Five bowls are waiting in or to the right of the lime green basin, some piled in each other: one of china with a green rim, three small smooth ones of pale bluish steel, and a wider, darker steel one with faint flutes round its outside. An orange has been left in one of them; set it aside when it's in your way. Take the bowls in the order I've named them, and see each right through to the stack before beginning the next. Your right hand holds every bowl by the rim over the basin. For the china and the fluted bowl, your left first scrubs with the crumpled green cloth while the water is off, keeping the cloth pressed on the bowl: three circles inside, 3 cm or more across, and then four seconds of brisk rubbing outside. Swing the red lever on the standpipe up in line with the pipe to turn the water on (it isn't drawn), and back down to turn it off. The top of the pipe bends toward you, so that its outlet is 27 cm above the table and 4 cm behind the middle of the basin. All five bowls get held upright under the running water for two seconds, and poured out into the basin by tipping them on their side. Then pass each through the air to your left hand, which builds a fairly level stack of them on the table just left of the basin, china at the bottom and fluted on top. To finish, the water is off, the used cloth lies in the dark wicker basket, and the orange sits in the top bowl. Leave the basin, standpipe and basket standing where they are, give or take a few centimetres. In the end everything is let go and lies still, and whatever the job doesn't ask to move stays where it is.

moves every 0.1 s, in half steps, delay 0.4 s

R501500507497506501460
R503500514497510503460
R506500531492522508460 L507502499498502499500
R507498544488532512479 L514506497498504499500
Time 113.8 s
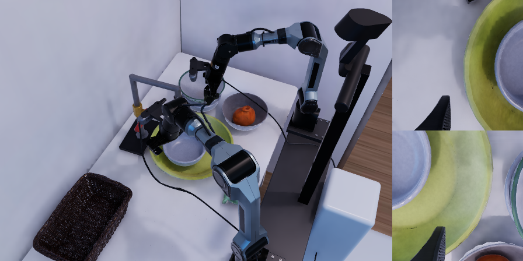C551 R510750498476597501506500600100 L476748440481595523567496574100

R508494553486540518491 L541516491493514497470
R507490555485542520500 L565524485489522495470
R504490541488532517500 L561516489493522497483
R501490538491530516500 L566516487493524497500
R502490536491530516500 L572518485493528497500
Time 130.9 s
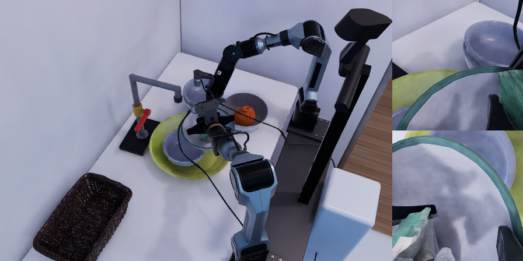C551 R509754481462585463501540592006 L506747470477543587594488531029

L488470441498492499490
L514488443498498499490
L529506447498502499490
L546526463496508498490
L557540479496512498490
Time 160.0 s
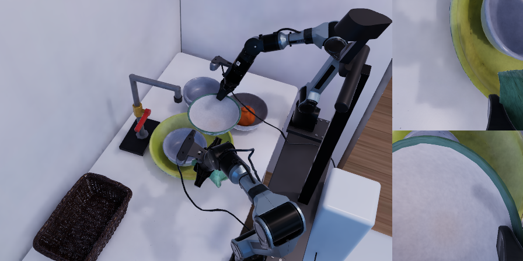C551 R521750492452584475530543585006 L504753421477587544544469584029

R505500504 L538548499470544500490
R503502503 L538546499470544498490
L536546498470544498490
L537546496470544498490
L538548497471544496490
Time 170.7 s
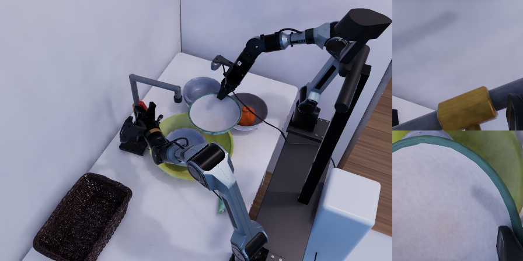C551 R522750493452584476531542586006 L448742475454504589535409522000

L528482525508508506500
L525484522508508506500
L524484519506508507500
L524486519506508507500
L524486519506508507500
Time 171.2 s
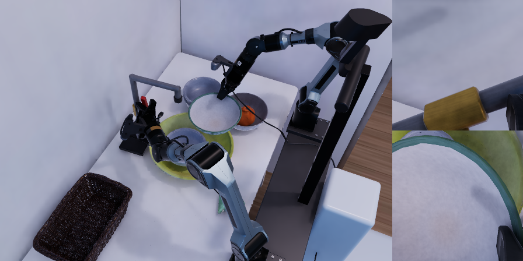C551 R522750493452584476531542586006 L449741477455501589534408518000

L524486519507508505500
L522488516505508504500
L515492511503506503500
L510496507
L510496507
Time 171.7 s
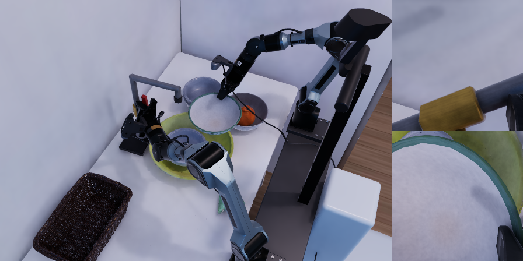C551 R522750493452584476531542586006 L450740479456499590535408516000

L511498494
L512496481
L520498452
L523500427
L515502430
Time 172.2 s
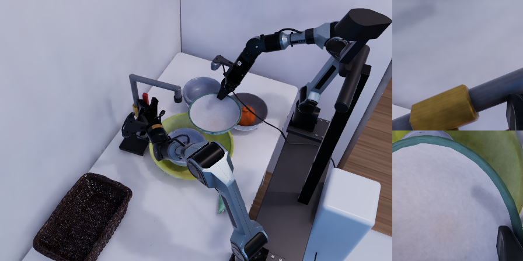C551 R522750493452584476531542586006 L451739479457497590536408515000

L508504421
L504506410497492497500
L508508401495492496500
R487502499498502499496 L514508402490488498540
R475504498499504497496 L518506401484484497540
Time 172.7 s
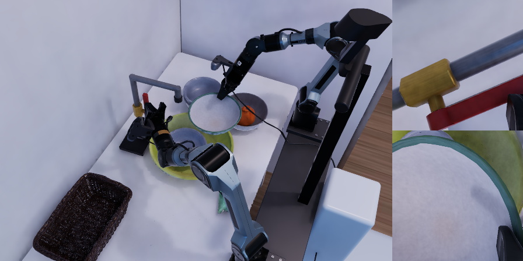C551 R522750493452584476531542586006 L458737473462495593539409511000

R474504500 L510508421486484498539
R449506498500512500496 L501512431477482497519
R427508493500514500496 L497516436471478496506
R419510491500516500496 L494518439467474495500
R413512491499518502496 L499518436464474493500
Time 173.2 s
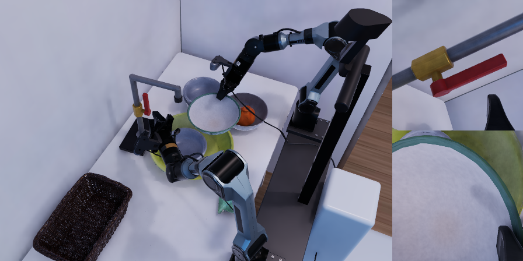C551 R521751493452585477532541585006 L465735457461497592539409514037

R412514488500520504496 L506520435460474492500
R422510488500516504496 L506522440465478491500
R440506492500514504496 L515522435460478487500
R455500494500510504496 L524522430455480483500
R469496496500506504496 L536520426450484479500
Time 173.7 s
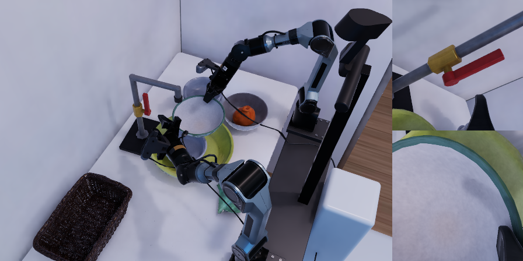C551 R508754492452586481540541582006 L469733449452510587539414532049

R477492497502502505496 L540520426449486476500
R484490497502500505496 L544516434451492472500
R486490498502500505496 L546514439452496469500
R486490498502500505496 L553514449454504465500
R487490499502500505496 L558514455456508461500
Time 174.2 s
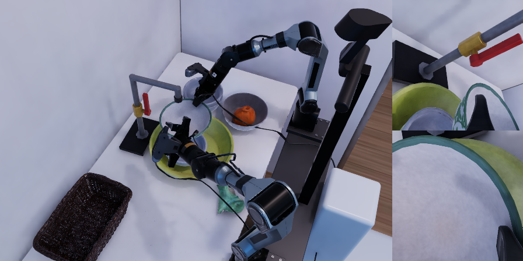C551 R499757491451586485547541578006 L477732439447535577531423556049

R490490498 L556514461457512462500
R492494499 L556514465457512462500
R496496500 L556514470459516463500
L555518473460518461500
L551520476462518462500
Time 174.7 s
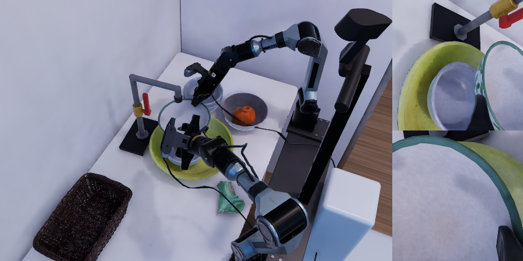C551 R498756491450585485546541579006 L487731431457564564522438576049

L548518479466518463500
L535518480473512471500
L525516482479508478500
L513516484485502485500
L506514485489498489500
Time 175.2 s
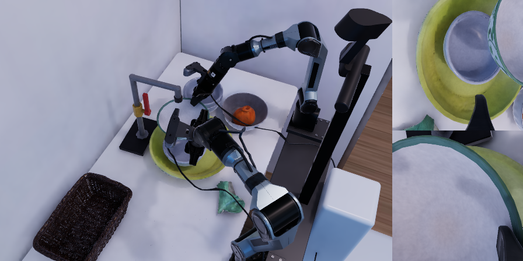C551 R497756491449585486546541579006 L498729429480583552522452585049

L504516486491498490500
L502516486493496491500
R502500501 L502514486493496491500
R503500499501498503496 L502514486492496492500
R508496497508492508496 L501514487494496493500
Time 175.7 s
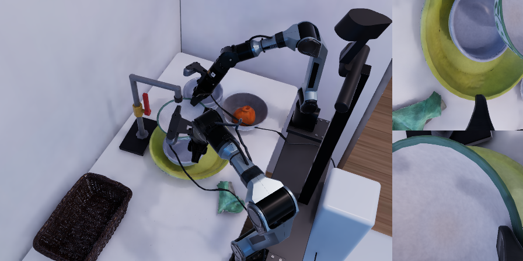C551 R497756491449585486546541579006 L502729428490588546524457587049

R514492497513486514496 L498510490495496496500
R523488492522478520496 L498506495
R525484491528474525496 L500506496
R524480489531472529496 L499504497
R522478490531472529496
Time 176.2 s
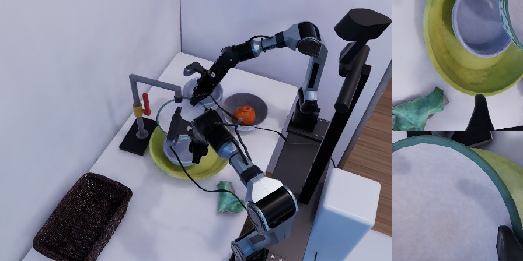C551 R497755491447584486544541580006 L502730427492589544523459588049

R519476491530472530496
R517474492532472531496
R513472490532472531496
R511472489532474531496
R509470489534474532496
